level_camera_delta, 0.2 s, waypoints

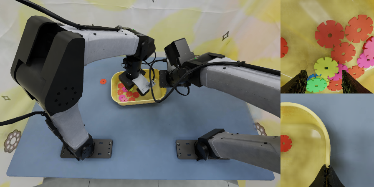R 102 474 290, -19 90 39, 98 16 10, 3. L -53 503 288, -15 99 -4, -67 -14 -73, 44. Camera 538, -1 90 44, 100 2 0

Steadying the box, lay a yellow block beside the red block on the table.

R500500500500500500497 L488508503500503508500
